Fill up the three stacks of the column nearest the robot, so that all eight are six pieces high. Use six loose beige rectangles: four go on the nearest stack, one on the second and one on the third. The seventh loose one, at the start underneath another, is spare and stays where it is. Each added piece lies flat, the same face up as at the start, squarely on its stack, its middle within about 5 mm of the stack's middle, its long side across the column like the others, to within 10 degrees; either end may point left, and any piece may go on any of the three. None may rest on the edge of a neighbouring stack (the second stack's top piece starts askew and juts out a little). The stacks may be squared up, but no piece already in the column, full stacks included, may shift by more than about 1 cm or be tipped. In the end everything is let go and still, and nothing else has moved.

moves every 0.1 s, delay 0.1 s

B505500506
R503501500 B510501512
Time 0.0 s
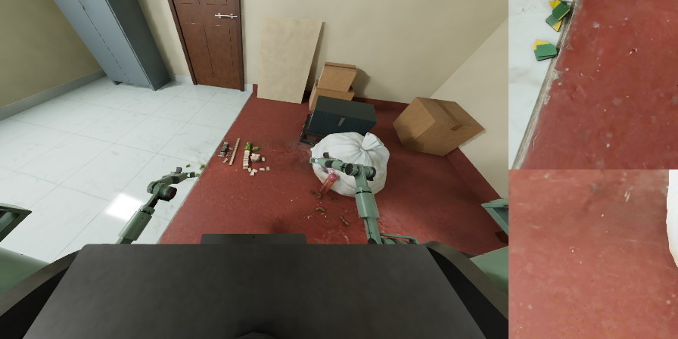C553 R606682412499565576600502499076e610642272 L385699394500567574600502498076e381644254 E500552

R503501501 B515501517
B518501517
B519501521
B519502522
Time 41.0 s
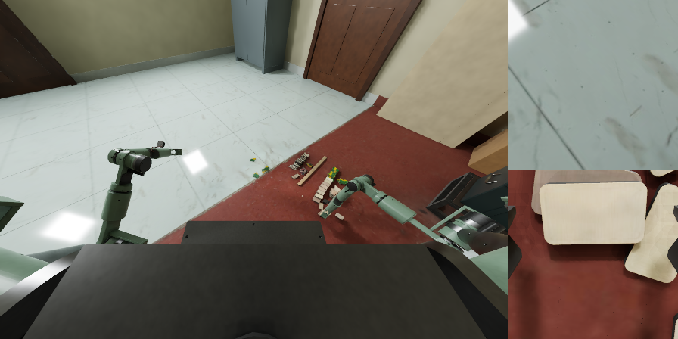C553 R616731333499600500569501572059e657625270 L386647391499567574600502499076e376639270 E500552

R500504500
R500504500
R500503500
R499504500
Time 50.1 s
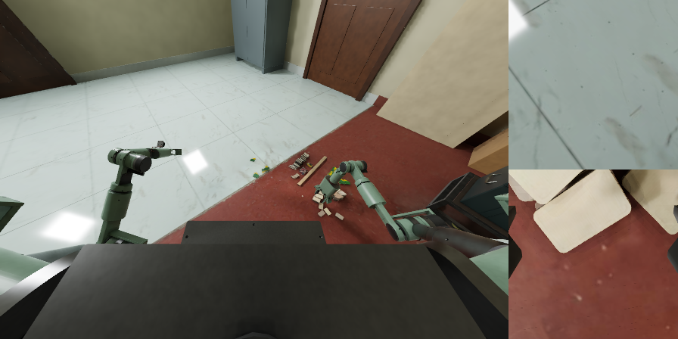C553 R612724356500600500533500406059e630635280 L386647391499567574600502499076e376639270 E500552

R504502494500518500500
R504504494500518500500
R504504494500518500500
R504504494500518500500
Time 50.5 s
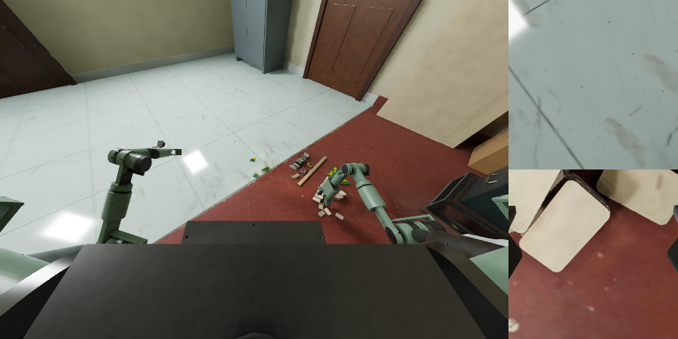C553 R614725353500600500505500400059e629636277 L386647391499567574600502499076e376639270 E500552

R503504494500518500500
R503504494500518500500
R503505495500517501500
R504505495500517501500
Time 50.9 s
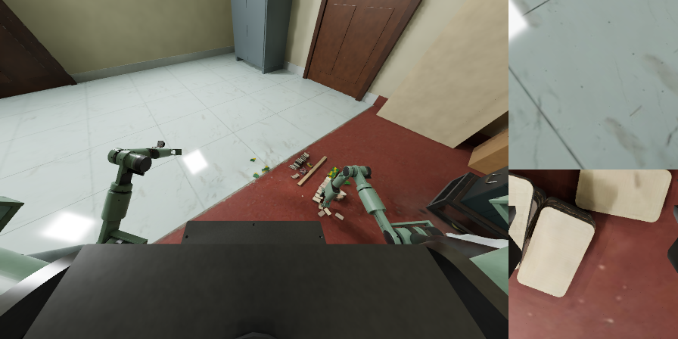C553 R616726351500600500478500403059e626638274 L386647391499567574600502499076e376639270 E500552

R504505495500518500500
R502506495500517500500
R501504497500510500500
R501504498500509500500
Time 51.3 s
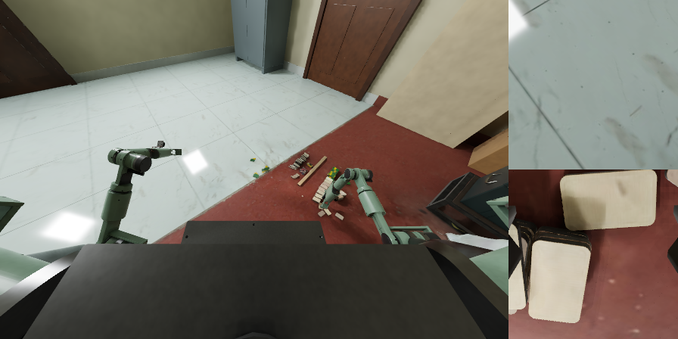C553 R617728349500600500456500410059e624639272 L386647391499567574600502499076e376639270 E500552

R501504498500512500500
R501504498500511500500
R500505499500509500500
R499504499500507500500
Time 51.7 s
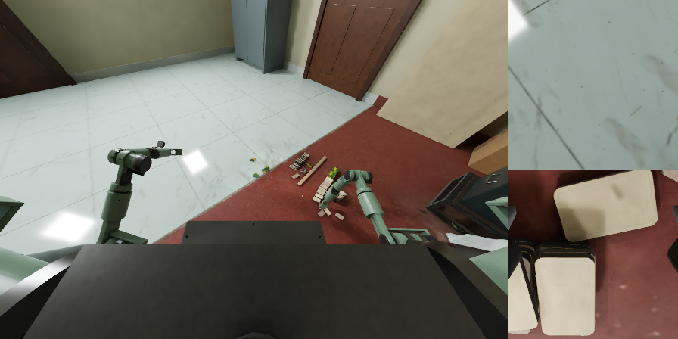C553 R617730349500600501443501418059e622639271 L386647391499567574600502499076e376639270 E500552

R499504499500506500500
R500504499500506500500
R500503500500505500500
R500503500
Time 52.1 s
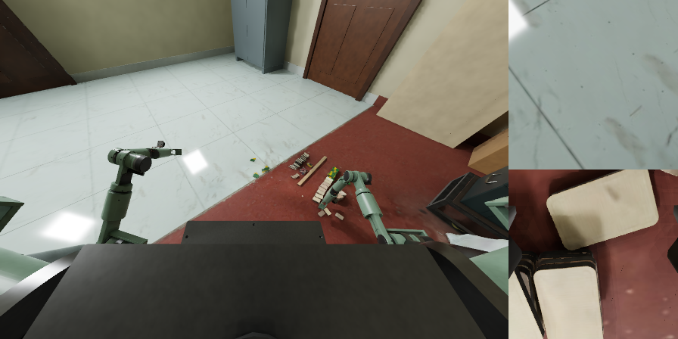C553 R617732348500600501435500424059e620640271 L386647391499567574600502499076e376639270 E500552

R499503500
R499503500
R499504500
R500504500
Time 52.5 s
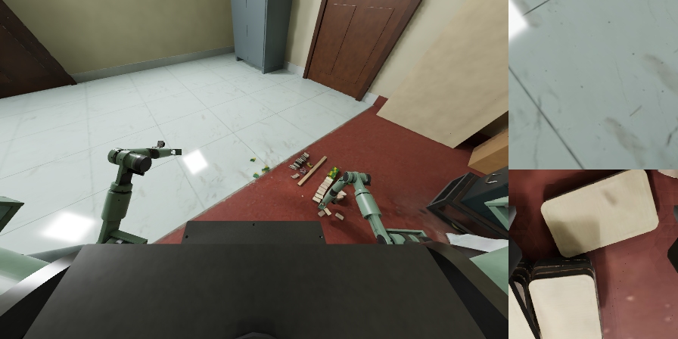C553 R617733348500600501435500424059e620640271 L386647391499567574600502499076e376639270 E500552

R500503500
R499503500
R499503500
hold
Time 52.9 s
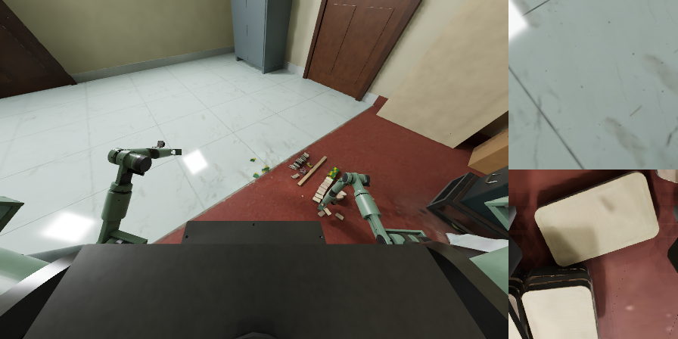C553 R617735348500600500435500424059e620640271 L386647391499567574600502499076e376639270 E500552

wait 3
R500499500
R500499500
R500502500
R499504500
R499504500
